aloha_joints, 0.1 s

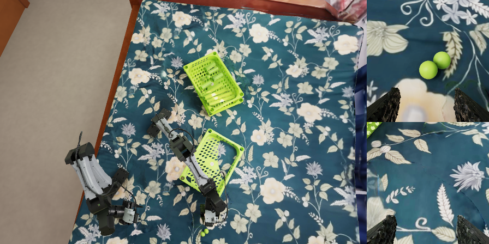R joints -32 45 32 -43 -40 -45, 229 -244 153, 70 32 -64, 42 -91 1, 55. L joints -22 146 112 -4 33 22, 564 -98 58, 40 -76 -52, -88 -48 1, 51. Camera 334 4 1265, -16 24 -96, 84 55 0
[-0.388, 2.556, 1.961, -0.065, 0.575, 0.390, 0.54, -0.555, 0.791, 0.563, -0.748, -0.692, -0.785, 0.59]

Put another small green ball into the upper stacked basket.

[-0.399, 2.572, 1.982, -0.061, 0.571, 0.378, 0.55, -0.555, 0.791, 0.563, -0.748, -0.692, -0.785, 0.59]
